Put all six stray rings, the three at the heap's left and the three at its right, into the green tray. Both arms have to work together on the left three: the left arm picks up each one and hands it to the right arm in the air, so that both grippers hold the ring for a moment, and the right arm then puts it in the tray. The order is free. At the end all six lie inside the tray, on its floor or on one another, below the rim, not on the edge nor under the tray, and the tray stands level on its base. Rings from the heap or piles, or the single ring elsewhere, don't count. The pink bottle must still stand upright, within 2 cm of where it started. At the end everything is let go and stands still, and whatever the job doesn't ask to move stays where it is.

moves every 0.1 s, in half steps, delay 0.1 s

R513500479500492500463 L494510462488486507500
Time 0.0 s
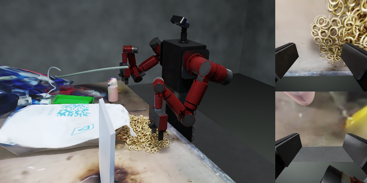C520 R477684800500600501465499594078e495666834 L532693587499600499466501594077e576673600

R524502457498484500463 L487520425475474515500
R533502439496478502479e487490483 L492524402467470517500
R539502432496476502500e483482483 L493526392463468520500
R537502434500476502500 L495522388459474522500
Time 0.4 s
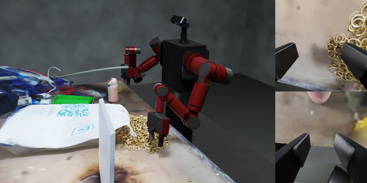C520 R484685788499600499451501587043e494665829 L528697567487596474445514582077e585676596

R537502426498474500500 L499518386457480522500
R536506422498474500500e486488451 L503510386455488524500e578528495
R532508421500474500500e486486451 L509502390451496524500e586526502
R525510423500476500500 L514498405451504522500
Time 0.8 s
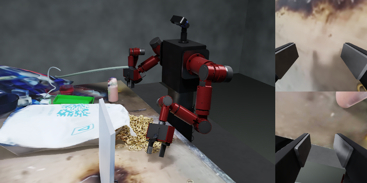C520 R491686772499600498436501576042e491663819 L527698542472576442433528569077e602681593

R526510419500476500500 L520494413451510518500
R526512419502476500500 L527492431453518516500
R524512417502476500500 L534494449457524512500
R524512419500476500500 L543498472462532506500
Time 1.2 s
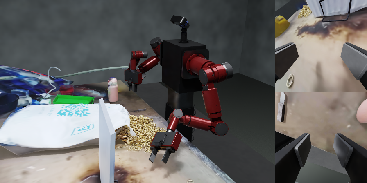C520 R496689754500600498423501564042e491661806 L530694527453546425436542565077e626681592

R522512419500476500500e519498431 L547498488464536500500
R520514419502476500500e523498429 L550500502468540493500
R526514417502476498500 L551502514473544485500
R522512419500478500500 L553500524475548479500
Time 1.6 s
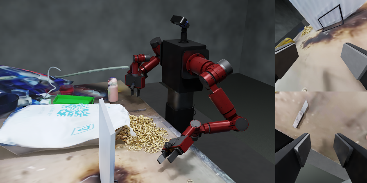C520 R501692737500600499413501549042e494659792 L538693528431530434459559569077e652672593

R520512419500478502500 L553500532479550477500
R520514419502478500500e531486433 L554498540481552473463
R520514419502478500500e537488432 L554496546481552469463
R526514419500476500500 L552494552484552465479
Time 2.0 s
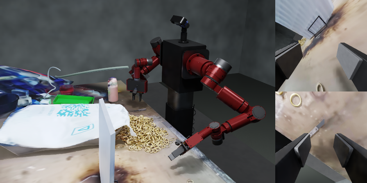C520 R504695719500600499406500534042e499655779 L549691537416536460499574568045e669654590

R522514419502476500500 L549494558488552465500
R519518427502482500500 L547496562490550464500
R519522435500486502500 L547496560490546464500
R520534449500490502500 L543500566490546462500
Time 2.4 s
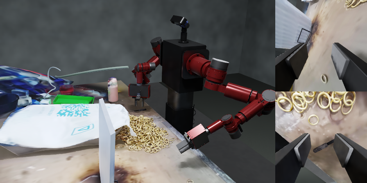C520 R508699704500600499402500520042e505650768 L558689550418555488541574554042e676629583

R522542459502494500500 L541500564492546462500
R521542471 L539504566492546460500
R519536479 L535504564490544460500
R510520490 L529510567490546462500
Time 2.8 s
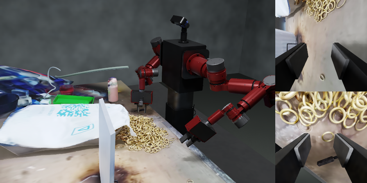C520 R512708697500600500401500517042e511648763 L566688564437577508575559529042e672612576

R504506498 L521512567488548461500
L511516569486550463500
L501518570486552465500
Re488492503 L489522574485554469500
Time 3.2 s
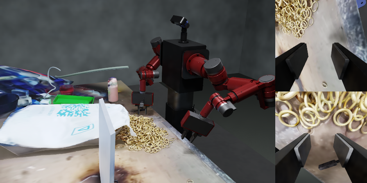C520 R513708696500600500401500517042e512648762 L571692578467593517594534492042e659613566

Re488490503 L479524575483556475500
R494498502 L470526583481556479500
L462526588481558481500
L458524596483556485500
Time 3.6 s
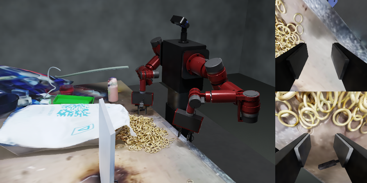C520 R513708696500600500401500517042e511648762 L567698594493599512586512451042e632627557

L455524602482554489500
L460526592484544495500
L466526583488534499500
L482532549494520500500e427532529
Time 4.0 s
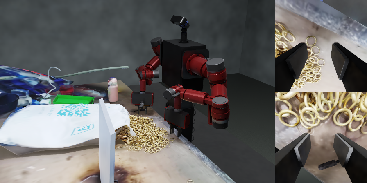C520 R513708696500600500401500517042e511647762 L559704613500600501567501426041e603634557

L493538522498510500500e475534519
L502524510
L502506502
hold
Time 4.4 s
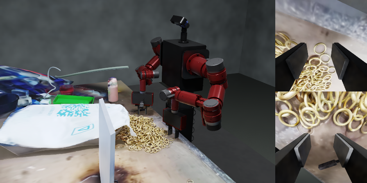C520 R513708696500600500401500517042e510648763 L558709616500600500564500423041e596638560

hold
R488502507500504500500
R473502517500510500500
R463502522500514500500
R459502526500514500500
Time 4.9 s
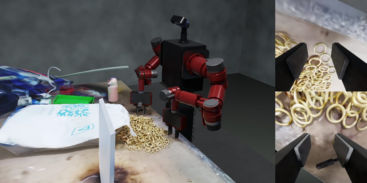C520 R508709699500600500403500523042e508648765 L558709616500600500564500423041e596638560

R463502524500512500500
R467502521500512500500
R481502511500508500500
R494502504
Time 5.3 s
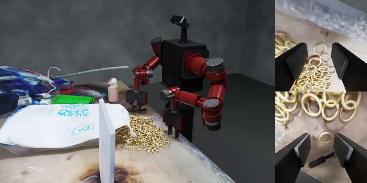C520 R502709703500600500405500531042e504650769 L558709616500600500564500423041e596638560

hold
hold
R498510504 L498510500
R494520508 L498520500
R494524506 L500524500
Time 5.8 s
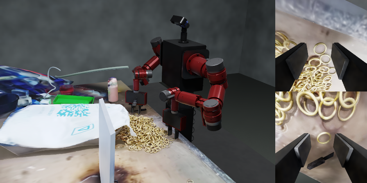C520 R501711704500600500405500531042e504651769 L558711615499600500564500423041e596638560

R496522502 L502522502
R498514500 L502514502
R500510500 L502508500
R500506500 L500504500
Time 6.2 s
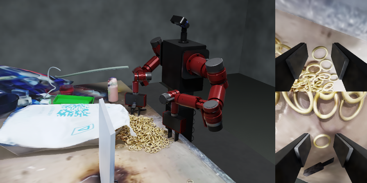C520 R500714704500600500405500531042e504652770 L558714616500600500564500423041e596640561

L500504500e504516506
R500502502500498500481 L500502500500500500481e504518506
R502500502500498500481 L500502502500500498481
R502500502500500500492 L500500500500500500493
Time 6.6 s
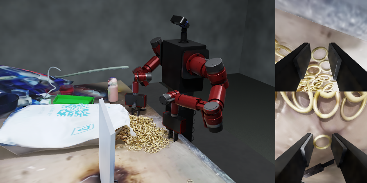C520 R501714704500600500405500530032e504652770 L558714615500600500564500423030e597642561

R500500500500500500492 L500500500500500500493
R500500500500500500492 L500500500500500500493
hold
hold
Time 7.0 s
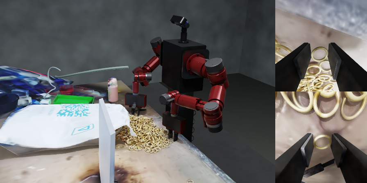C520 R501715704500600500405500531032e504652771 L558714615500600500564500423030e597642561

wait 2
R496484504 L500488500
R494468508 L498476500
R481454515 L496460500502504494490
R469444525498502500490 L494446500504508492490
R448444534492506498490 L490432500504514490504
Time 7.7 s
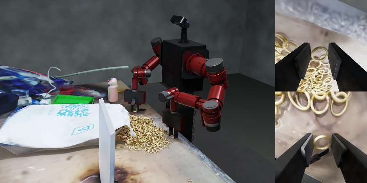C520 R497705708500600500405500531031e500650774 L558706615504600502562499421030e594639561

R434448541490510496490 L490424500505518486500
R420454546488514493490e462504554 L476430505504524490490
R412458546484516491490e465506559 L464440510504532494490
R410468548484518493490 L445458520502544500504e437454521
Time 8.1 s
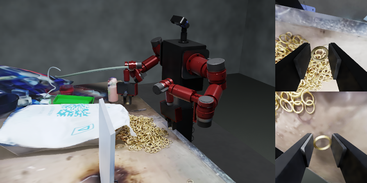C520 R482695717505599491408508539031e491649784 L554692616513599503545497411030e585632563

R406470552486520497490 L431472525502552506500e431452527
R406474552488520499490 L425482531500556508490
R404478552490522502490 L420490540498558510490
R402484552490522504490 L425492559498554508504
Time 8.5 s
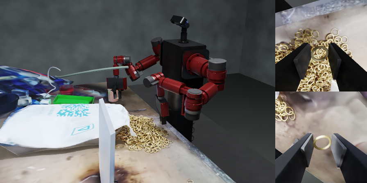C520 R462690727503598481415513551031e485649796 L539688623508600499504498400030e571624571

R402488550492522508490 L431492571500550504500e425456565
R402496550494524510490 L436494585500546500490e425450577
R400502550495524512490 L440492591498540498490
R400508548497526516490 L446494600500538498504
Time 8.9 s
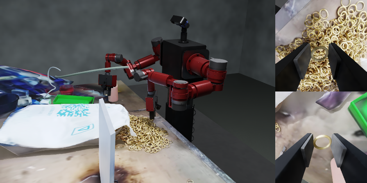C520 R440689737493597476424510564031e482647804 L525687640507600496471498404030e556617586

R400512544499526518490 L445494602500538498500
R402520542501526520490 L448494600500538498490e453458610
R402524540503526522490 L450494600502538500490e463458608
R414530532503522520490 L450494580505530512504
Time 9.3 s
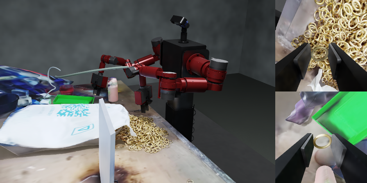C520 R418692746473594479437499578031e481647807 L513686661507600496445500417030e546612604

R425534525503518518490 L461496572515522521500
R447540516504512510490 L472498555527514533490
R466542506502506504490 L478498541534506542490
R478544499 L483498527538502544504e532500411
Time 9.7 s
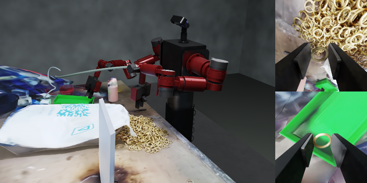C520 R406700749462591483446493584031e482648806 L506685674482597514436500423030e547612604

R486546495 L485498523540500546500e536504414
R490540496 L487498513532498541490
R492534496 L491500516528500535490
R496520498 L498502508517502517504
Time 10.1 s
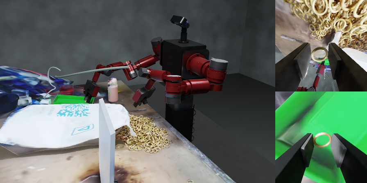C520 R403709749462591483446493584031e483648802 L502684679453580538436499423030e553614590

R500506498 L504504498
L500500498500498500490e498492502
Le498490504
L500498502500500500504
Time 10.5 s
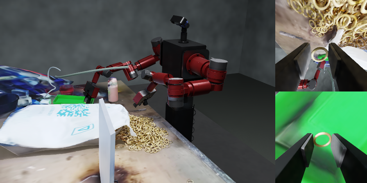C520 R403710749462591484446493584031e483648801 L502685679453579539436500423030e554616588

hold
L500500500500500500490
hold
R500498500500500500514 L500500500500500500504
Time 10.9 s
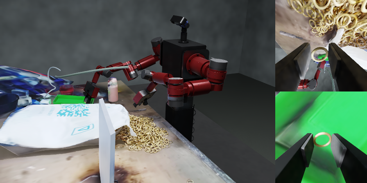C520 R403710748462591484446493584031e483648801 L502685679453579540436500423030e554616588

R500496500500500500511
R502484502 L500500500500500500490
R506472502
R516452497 L500500500500500500504
